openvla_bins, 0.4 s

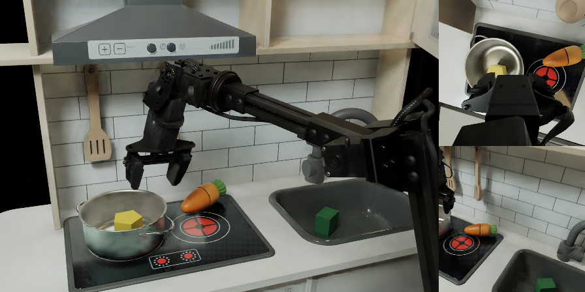R -91 42 654, -27 82 50, 83 -6 55, 50. Camera 381, 2 -93 -37

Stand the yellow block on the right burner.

106 146 115 140 113 105 254
